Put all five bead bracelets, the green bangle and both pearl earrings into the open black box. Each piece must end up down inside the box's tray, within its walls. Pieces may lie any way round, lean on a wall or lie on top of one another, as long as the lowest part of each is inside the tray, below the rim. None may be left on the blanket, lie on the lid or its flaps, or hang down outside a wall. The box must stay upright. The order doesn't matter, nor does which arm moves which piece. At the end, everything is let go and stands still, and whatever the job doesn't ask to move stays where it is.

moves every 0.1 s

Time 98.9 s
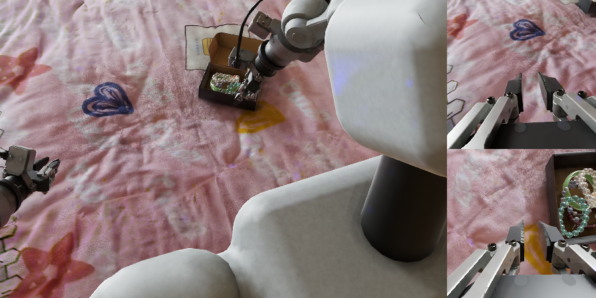C557 R509737432461592509535506594021e606611398 L412725385515562577598500480020e410628252

R509501460499499499500
R509501462e507489496
R509500461500500499500e507489496
R511501463
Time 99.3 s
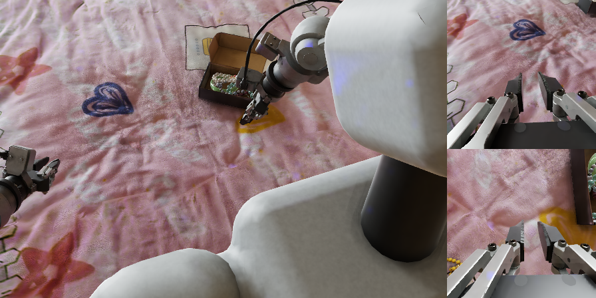C557 R514737417463592509535505594021e610607396 L412725385515562577598500480020e410628252

R509501461500499499500
R510501461
R509501461500499499500
R510501462
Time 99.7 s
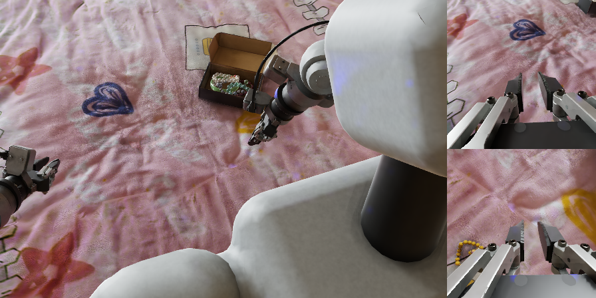C557 R518738403464593510535503594021e614606395 L412725385515562577598500480020e410628252

R510500461500500499500
R510501462
R509501461499499499500
R511501461500500498500
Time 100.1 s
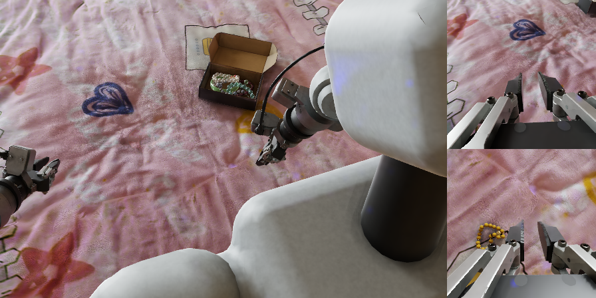C557 R522738390466593512535501594021e616607395 L412725385515562577598500480020e410628252

R511501462e508511500
R509502462499499499505e509514501
R507501468499500499505
R505500473
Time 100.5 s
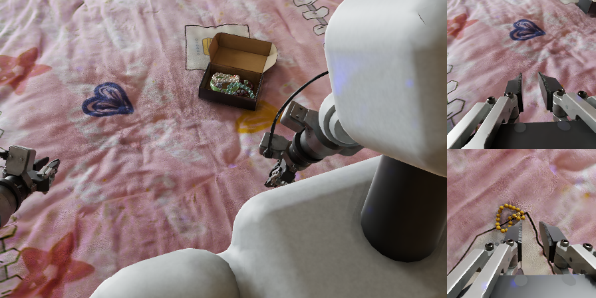C557 R526739378468594512536500593025e617610395 L412725385515562577598500480020e410628252

R504500478
R503500482
R502500489
R502500491
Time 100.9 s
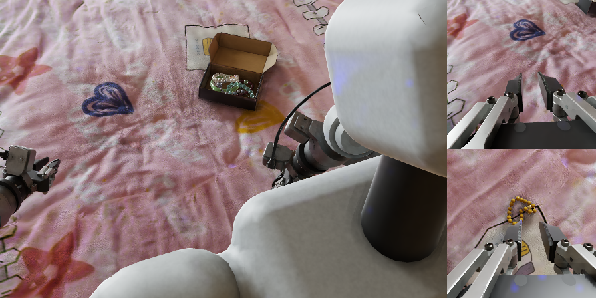C557 R527739373468594512536501593025e617611395 L412725385515562577598500480020e410628252

R502500491
R503501489
R503501490500499499500
R503500490
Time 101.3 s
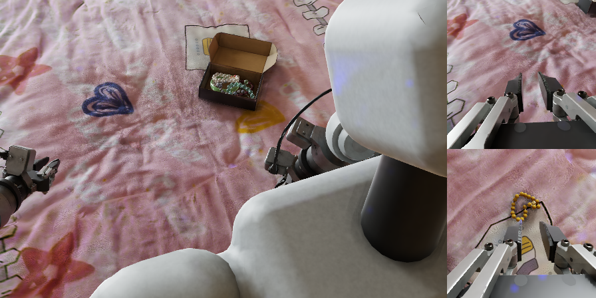C557 R528739370469594512535500594025e617612396 L412725385515562577598500480020e410628252

R502500490e502507501
R501500493e503507500
R500499496
R499499498
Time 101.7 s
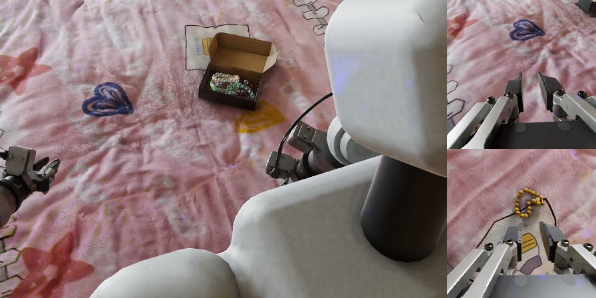C557 R529739368469594512535500594025e617613396 L412725385515562577598500480020e410628252

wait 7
R493506499500503500500
R487512498500506500500
R481519497500507500496
R481520497500507500500
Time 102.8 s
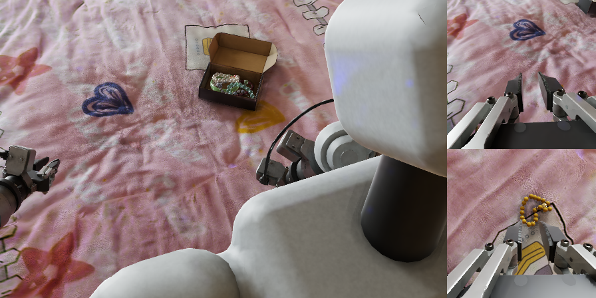C557 R524744367470594514542500591024e609620398 L412725385515562577598500480020e410628252

R483519498500507500500
R490511500500504500500
R494511501e497514501
R496512503e499514500
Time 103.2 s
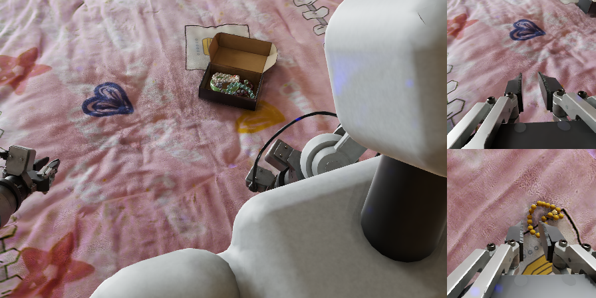C557 R520749366471594515546500589022e603627400 L412725385515562577598500480020e410628252

R497513502
R497510503
R498507502
R499507502
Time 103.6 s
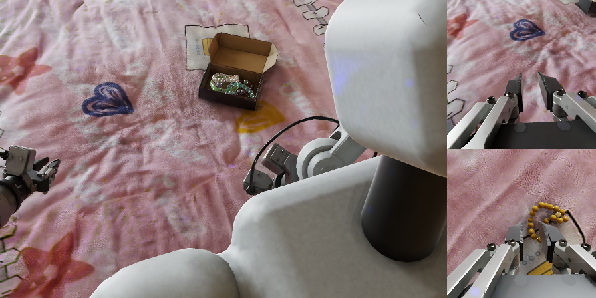C557 R519752366471594515546500589022e602630400 L412725385515562577598500480020e410628252

R499508502
R499509502
R499508503
R500505502
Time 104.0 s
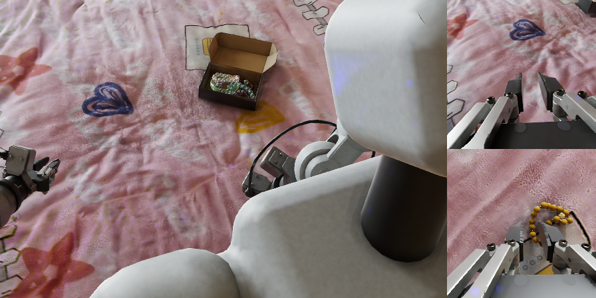C557 R518755366471594515546500589022e601632400 L412725385515562577598500480020e410628252

R500502502
hold
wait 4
R500500500500500501492
R500500500500500501492
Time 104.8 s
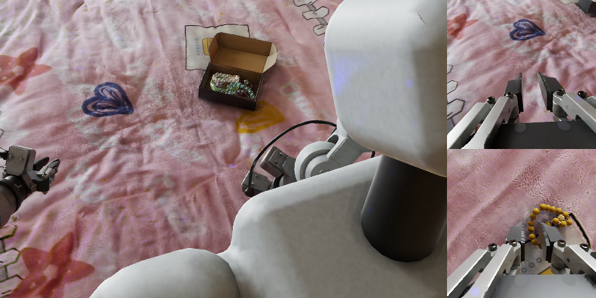C557 R518756367470594516546500589018e601632400 L412725385515562577598500480020e410628252

R502501500500500500487
R500500499500500500489
R500500499500500500491
R500500499500500500494
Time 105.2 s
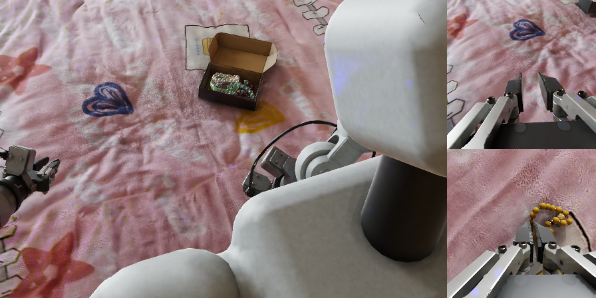C557 R519756367470594516546500589007e601632400 L412725385515562577598500480020e410628252

R500500499500500500495
R500499500500500500495
R500492500
R500485500
R498472504
R498463507
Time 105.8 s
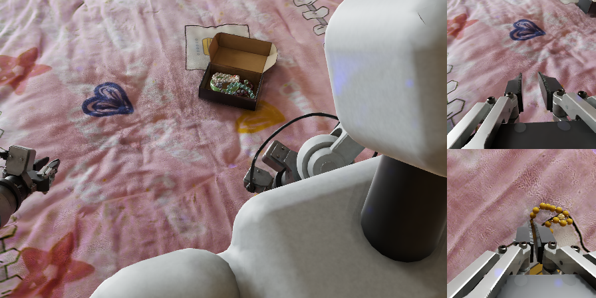C557 R519749367471595515547500588007e604628400 L412725385515562577598500480020e410628252

R496462512
R496466513e520482496
R497480508e514493497
R498492503
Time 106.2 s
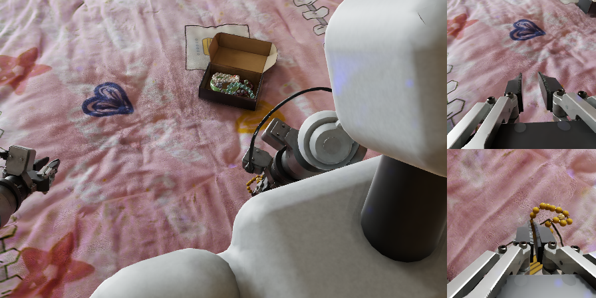C557 R518739370470594516547500589007e609621399 L412725385515562577598500480020e410628252

hold
hold
hold
R500499512500502500495
R499498523499504500495
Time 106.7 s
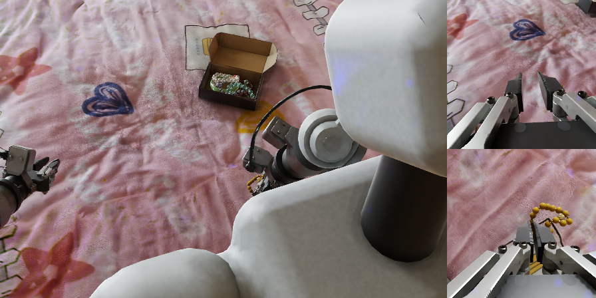C557 R518738372471594515548501588007e610621398 L412725385515562577598500480020e410628252

R497498535500506501495
R496498540500507502495
R498498536500506501495
R498498537500507501495e512504497
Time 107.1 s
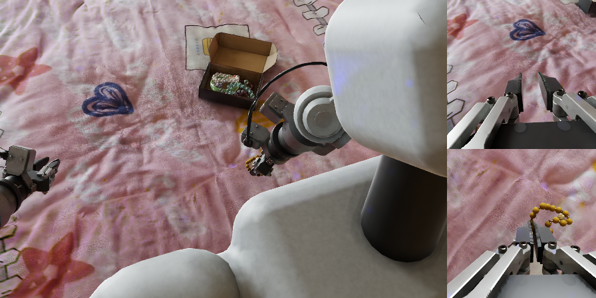C557 R518738383471594516554502584007e614619397 L412725385515562577598500480020e410628252

R497498538500507501495e511506497
R498499536499507501495
R497498536499507501495
R498498539500507501495
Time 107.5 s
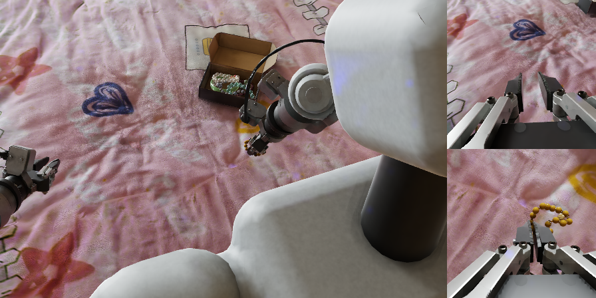C557 R517738396471594517561504579007e617621396 L412725385515562577598500480020e410628252

R498497538500506501495
R498498537500507501495
R498497540500507501495
R498498536500506501495
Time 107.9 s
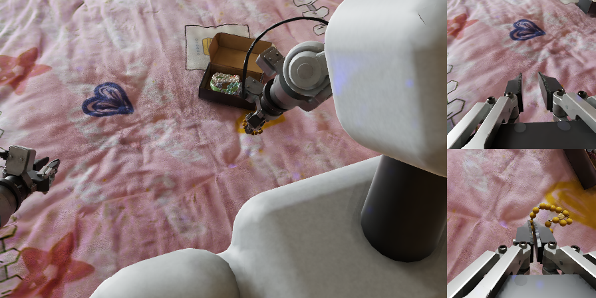C557 R516737412472594519568506573007e617620396 L412725385515562577598500480020e410628252

R498498537500507501495
R497498538499507501495
R498498537499506501495
R499498537500506501495
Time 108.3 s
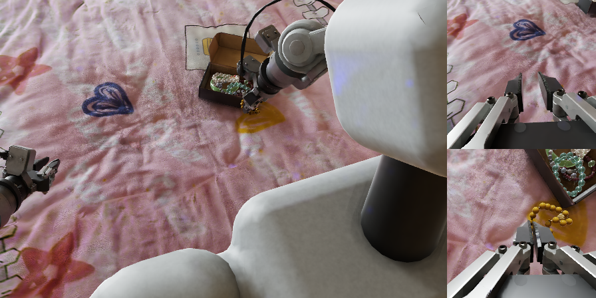C557 R515736425472594520574508567007e616621397 L412725385515562577598500480020e410628252

R498499538500507501495
R498499535500507500495
R498499536499507500495
R498498538499506501495
